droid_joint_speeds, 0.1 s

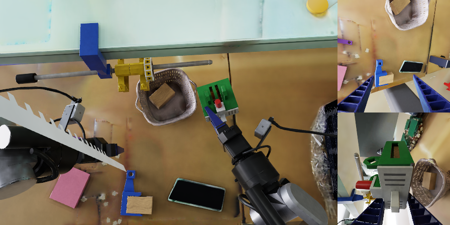R joints -4 -53 26 -138 5 29 38, 419 -107 258, 87 43 -22, -12 -25 -96, 38. L joints -39 70 -14 -128 93 88 27, 313 160 261, 15 -39 -91, 5 -92 40, 78. Camera 253 2 924, 24 0 -97, 0 -100 0

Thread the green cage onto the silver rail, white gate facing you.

[-0.12, 0.08, -0.20, 0.04, -0.16, 0.13, 0.21, 1.00, 0.18, 0.06, 0.07, -0.15, -0.01, -0.06, 0.38, 0.25]
